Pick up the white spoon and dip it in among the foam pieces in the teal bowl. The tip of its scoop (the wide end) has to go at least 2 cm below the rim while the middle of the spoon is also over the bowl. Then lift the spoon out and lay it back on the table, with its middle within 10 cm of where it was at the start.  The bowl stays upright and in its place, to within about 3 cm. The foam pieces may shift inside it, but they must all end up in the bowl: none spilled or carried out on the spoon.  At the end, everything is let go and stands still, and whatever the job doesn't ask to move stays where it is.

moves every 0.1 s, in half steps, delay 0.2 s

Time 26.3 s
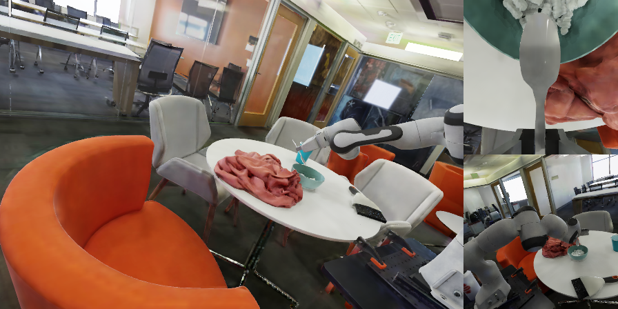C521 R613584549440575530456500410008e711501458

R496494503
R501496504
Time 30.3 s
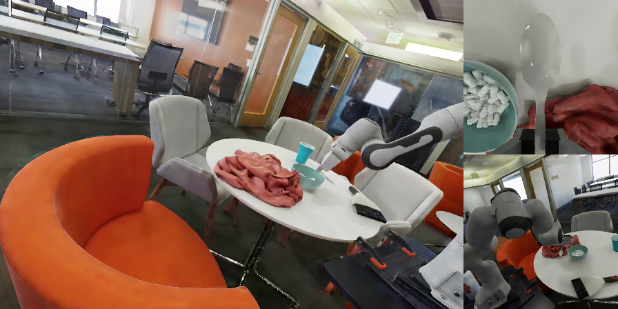C521 R631589500474596513456500410008e719473444

R541552397489498477492
R536556402491498479492
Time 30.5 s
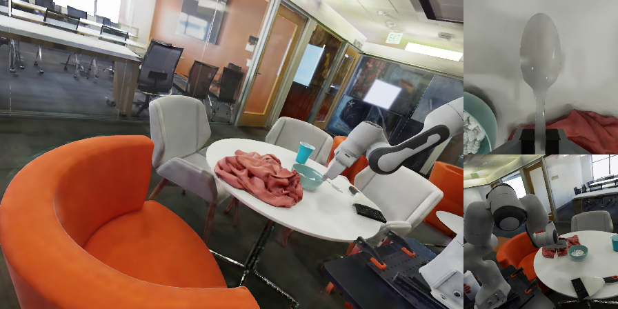C521 R634592491481598509456500410008e716469442

R526562419491500483492e466502513
R523566436494500485492e467516523
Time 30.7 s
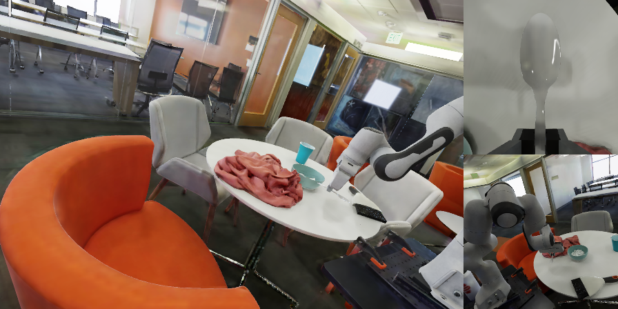C521 R639599478491600504456500410008e714467442

R514566459497498490492
R508566471497500494492
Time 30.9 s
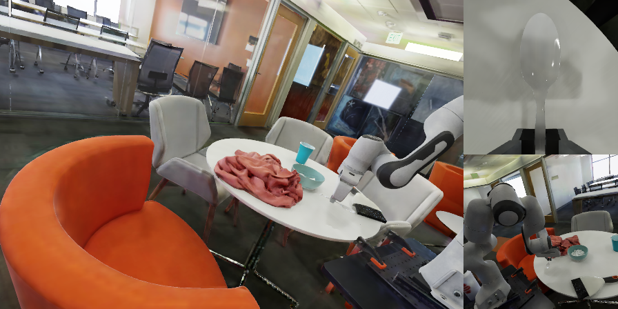C521 R642606471497600501456500410008e711468444

R506558487
R503548493
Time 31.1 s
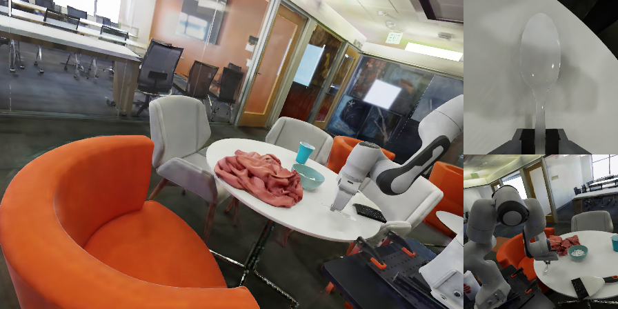C521 R643611468499600500456500410008e709471446

R497530496
R495522497e488516512
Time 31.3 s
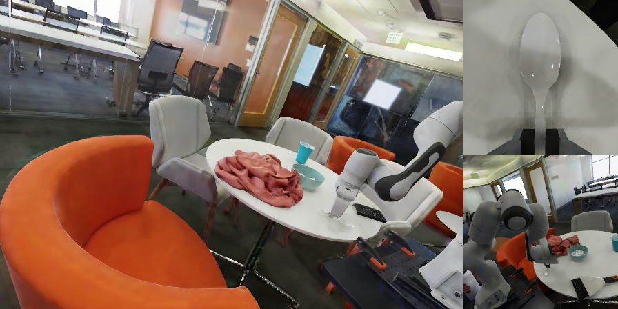C521 R644618467500600500456500410008e709476450

R496510499e489506506
R498504498
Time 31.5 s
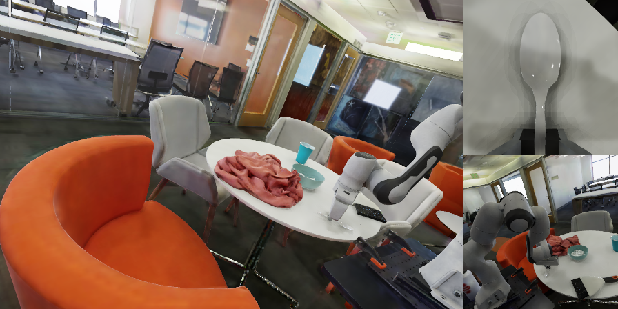C521 R644620467500600500456500410008e708478451

hold
hold
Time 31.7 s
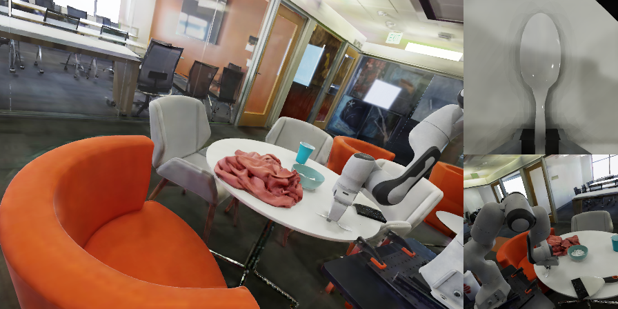C521 R644620467500600500456500410008e707478451

R500500498500498500532
R500500498500498500532
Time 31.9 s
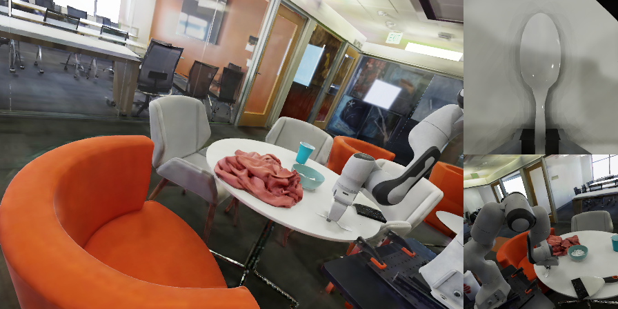C521 R644621467500600500456500410008e707478451

R500500498500498500528
R500498498500500500506
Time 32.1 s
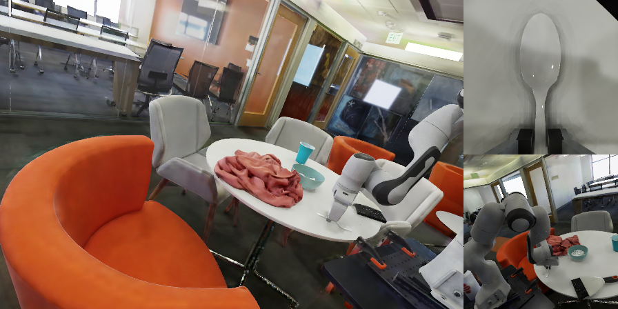C521 R644621467500600500456500410033e707478451

R500478498500500500508
R500456500500500500508
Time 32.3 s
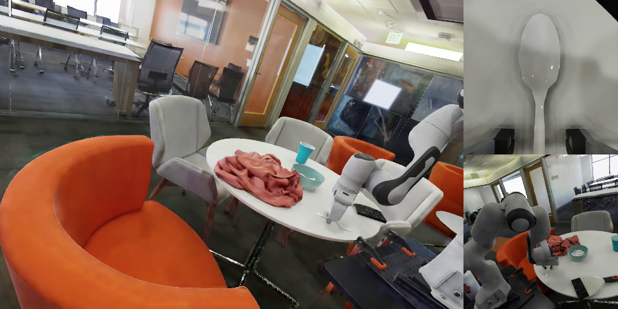C521 R644621467500600500456500410041e707478451

R500422500500500498515
R500406498500500498510
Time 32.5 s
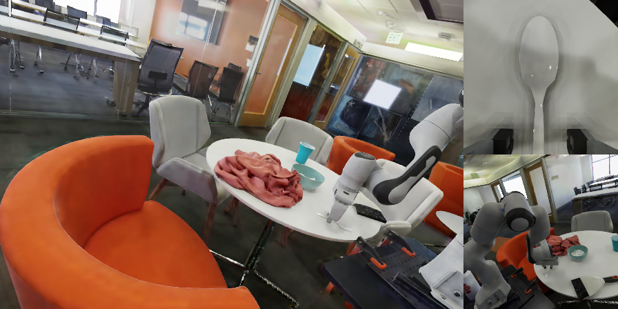C521 R644617467500600500456500410049e707474449

R501406496498500500516
R503418495498500500510
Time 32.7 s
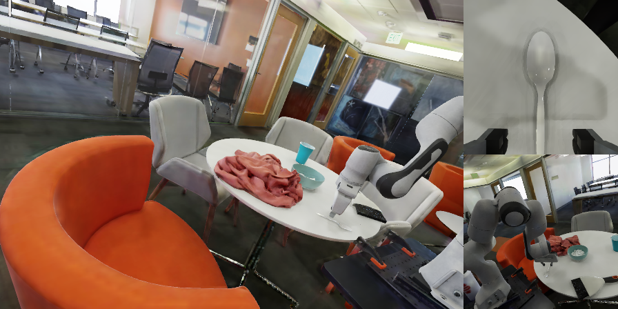C521 R643607467500600501456501410058e707466443

R504442497498500500515e495450452
R500458498498498500509e490462461
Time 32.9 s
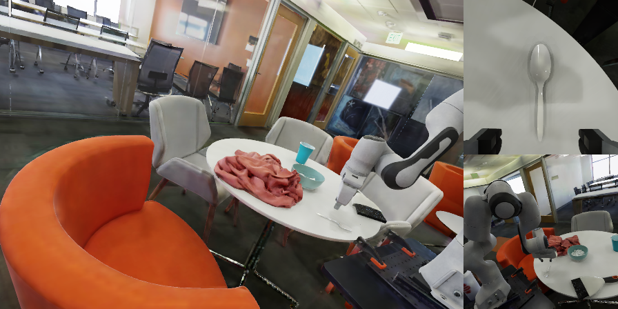C521 R644598467500600501456500410068e707459437

R495480497498498500506
R500494500
